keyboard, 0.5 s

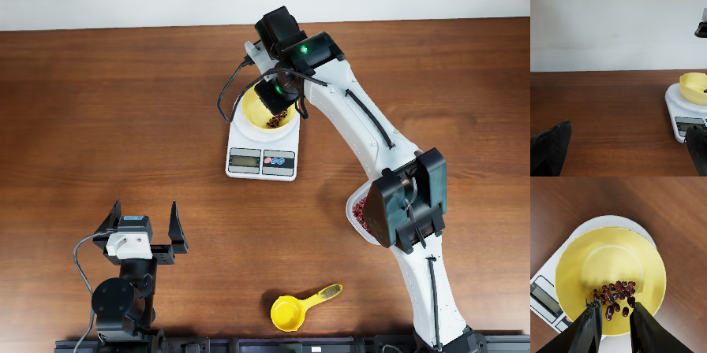R 6 773 444, -19 94 29, 78 -4 63, 19. L -218 720 200, -2 13 99, 100 0 2, 95. Camera 905, -2 94 34, 100 2 0

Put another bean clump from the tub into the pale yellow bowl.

R> a12 f54 w9 i1 j1 x4
